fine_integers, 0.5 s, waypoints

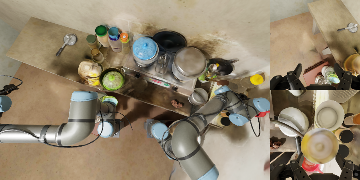R 160 -671 212, 0 1 -100, -33 -94 0, 86. L 223 763 399, 35 19 -92, 71 -70 13, 88. Camera 73 -14 1192, 23 0 -97, 2 -100 0
16020,-67108,21154,-30929,5245,74,8559,22285,76288,39905,-27912,-12118,-6278,8760

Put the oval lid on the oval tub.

22499,-72642,19350,-30955,5242,63,7606,22269,76303,39887,-27911,-12114,-6288,8760
